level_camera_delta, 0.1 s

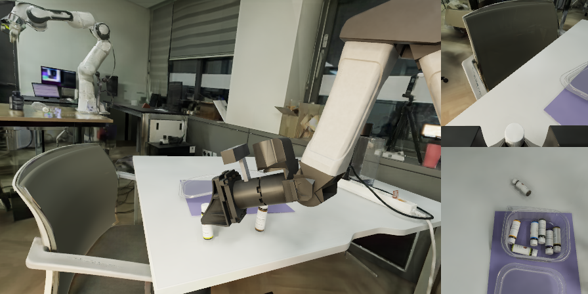R 4 259 445, -83 42 37, 41 0 91, 20. Camera 307, 2 20 98, 99 -12 0

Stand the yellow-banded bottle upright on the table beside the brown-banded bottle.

R494485506509501518494
